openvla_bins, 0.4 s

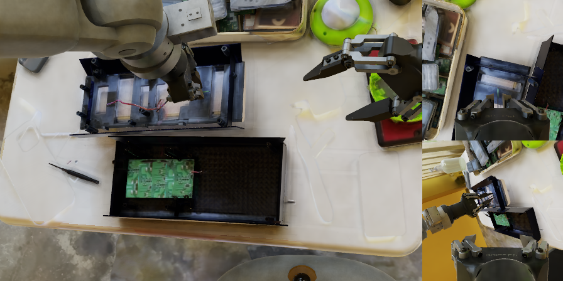R 140 -52 665, -68 21 70, 69 50 52, 84. L -17 -76 869, 29 21 93, 16 95 -26, 16. Camera 853, -29 -21 -93

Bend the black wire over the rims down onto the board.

128 128 128 128 128 128 213 128 128 128 128 127 128 0
